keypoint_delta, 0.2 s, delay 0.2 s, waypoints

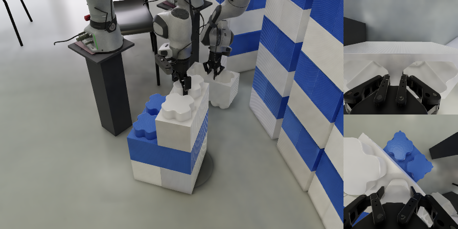R 7 878 1145, -2 100 -2, -44 1 90, 82. L 202 1185 1653, -14 96 -24, 87 0 -48, 27. Camera 1353, -2 67 75, 100 4 0

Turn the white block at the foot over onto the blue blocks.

R498466499500501508504498500 L499481499479500515525500489
